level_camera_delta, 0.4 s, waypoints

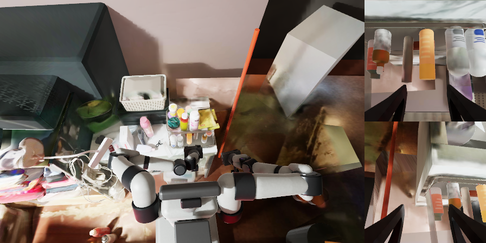R 253 1112 443, -16 79 59, -97 -1 -25, 52. L 48 1087 476, -8 67 74, -99 1 -11, 46. Camera 1225, -1 86 51, 100 1 0

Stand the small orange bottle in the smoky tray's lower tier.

R500500500501501500499 L499499499499500500501
